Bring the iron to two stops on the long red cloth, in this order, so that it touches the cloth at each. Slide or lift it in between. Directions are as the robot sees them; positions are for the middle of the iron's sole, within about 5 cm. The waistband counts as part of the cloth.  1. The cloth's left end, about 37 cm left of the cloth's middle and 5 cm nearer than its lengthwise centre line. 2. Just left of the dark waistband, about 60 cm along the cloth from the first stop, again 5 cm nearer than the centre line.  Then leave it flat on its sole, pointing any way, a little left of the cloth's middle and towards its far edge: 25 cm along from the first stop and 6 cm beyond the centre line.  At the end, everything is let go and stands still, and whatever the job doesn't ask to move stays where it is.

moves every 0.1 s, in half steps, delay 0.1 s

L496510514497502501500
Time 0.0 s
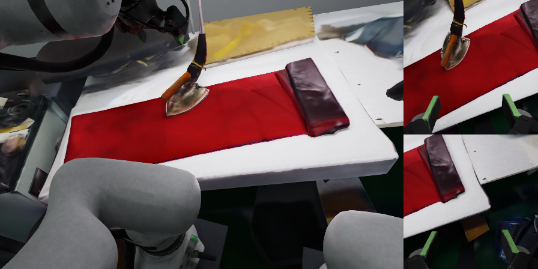C554 R598582340513588546597499475091e545540199 L467581377511588547597501474090e444539229

L494520529496506502500
L490532550493508503500
L488536556491508504500
L487540558491510504494
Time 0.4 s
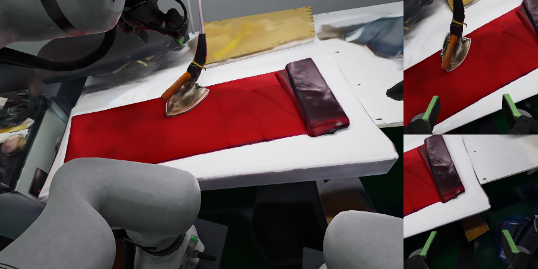C554 R598582340513588546597499475091e545540199 L466586383512590543595502470090e444532236

L486540560492510505494
L488538556493510503500
L489540555491510504500
L489540555491510504500
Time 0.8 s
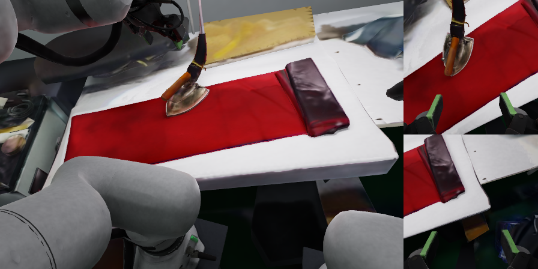C554 R598582340513588546597499475091e545540199 L463594394512592536593503463084e444522252

L489542555491508504500
L490542553492510502495
L490544553492510502495
L490544553493510503500
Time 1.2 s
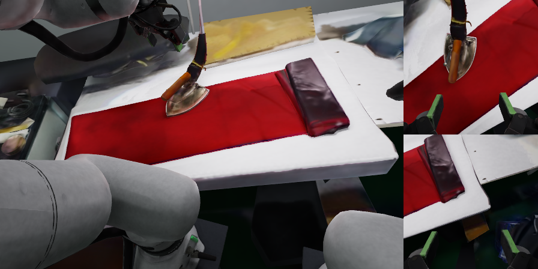C554 R598582340513588546597499475091e545540199 L461603405512595529590502457081e445515270

L491548551492510505500
L492548550492510502500
L491548549492508502500
L493550548492508502495
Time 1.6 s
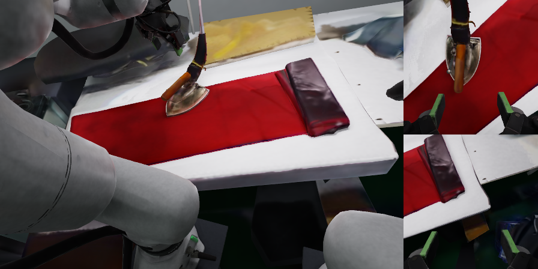C554 R598582340513588546597499475091e545540199 L459614415511597523587502450079e449513287

L496554545491510504495
L494552543491510504500
L494554539493508503500
L497550531493508503500
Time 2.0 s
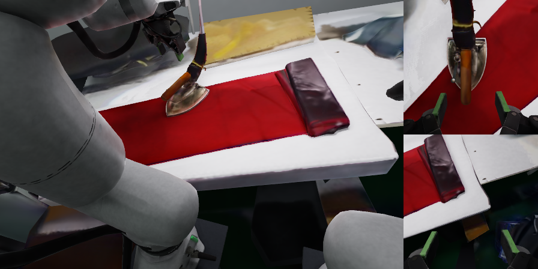C554 R598582340513588546597499475091e545540199 L458624422510598517583501445074e453513302

L498546525494506501500
L499538523494504501500
L499520513
L500516507500502500496
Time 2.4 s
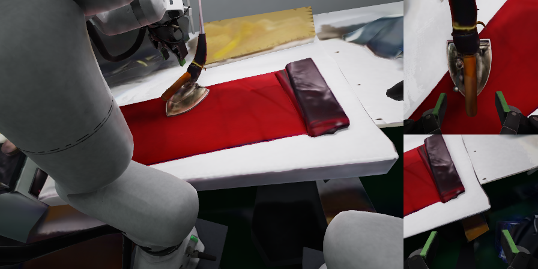C554 R598582340513588546597499475091e545540199 L457634428509599512581500441074e458516314

L501516506
L500522504
L500522504
L500516504
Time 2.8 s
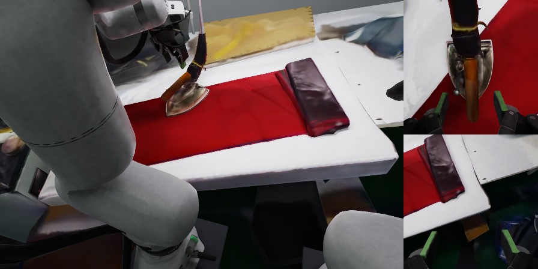C554 R598582340513588546597499475091e545540199 L457637429509599512580500440070e459517317

L500514504
L501516506
L501516506
L501510503
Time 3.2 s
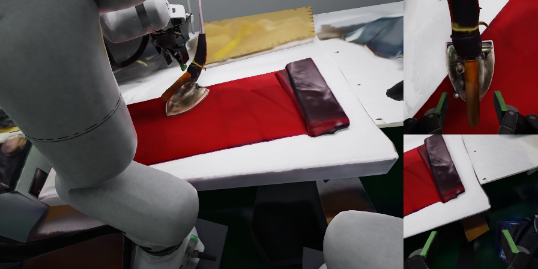C554 R598582340513588546597499475091e545540199 L458640429509599512580500440070e460518318

L499504502
hold
hold
L506526509500498500495
L512552515500498500495
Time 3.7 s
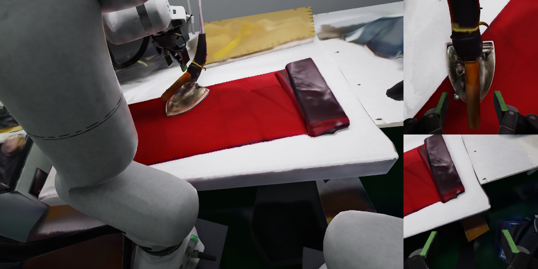C554 R598582340513588546597499475091e545540199 L458641430509599512581500441070e461519320

L513572520500498500491
L512568519
L506548513500500500495
L505538510
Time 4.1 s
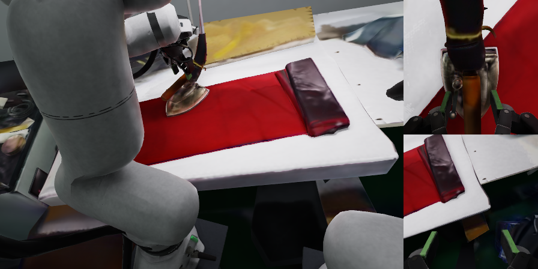C554 R598582340513588546597499475091e545540199 L460654433509599512581500442061e464523328

L503526507
L501520506
L500510504500500500460
L501504503500500500460
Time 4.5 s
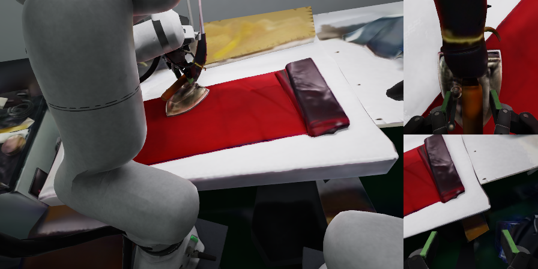C554 R598582340513588546597499475091e545540199 L461659434508599512581500441057e465526332

L501500503500500500460
L500502500500500500460
L500502500500500500466
L501502498500500500470
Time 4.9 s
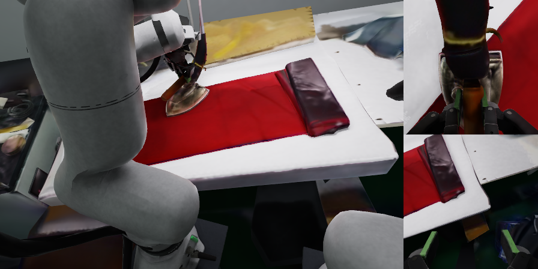C554 R598582340513588546597499475091e545540199 L461659434508599512581500442029e465526333

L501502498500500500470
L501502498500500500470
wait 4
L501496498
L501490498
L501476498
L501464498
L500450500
